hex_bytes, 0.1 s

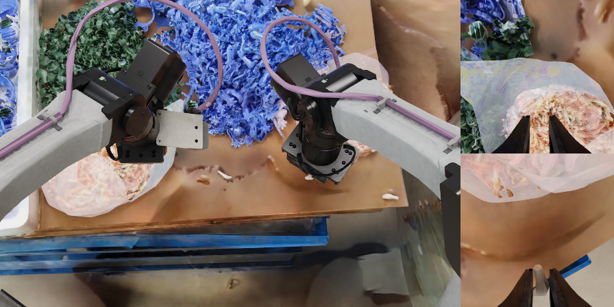R 137 794 272, 4 100 -6, 81 -7 -58, 12. L -131 756 319, 2 97 25, 1 25 -97, 14. Camera 854, 0 93 36, 100 0 0

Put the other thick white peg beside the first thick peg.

84C8AF8118067FA795FFB8B78057FB7AE80688AAB9
